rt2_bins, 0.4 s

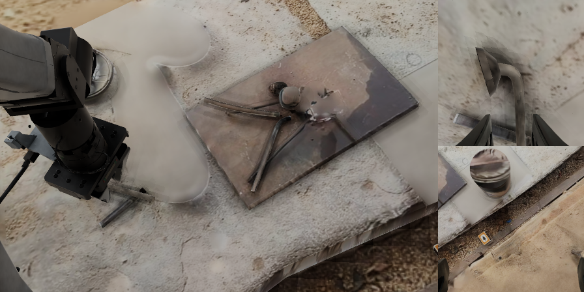R 274 -276 395, 44 -1 -90, -2 -100 1, 98. L 269 289 29, -4 -1 -100, 97 -25 -4, 32. Camera -1 -3 701, 45 19 -87, 17 -98 -13

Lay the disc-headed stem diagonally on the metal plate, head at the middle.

0 128 128 128 128 128 128 0 129 129 120 128 128 128 172
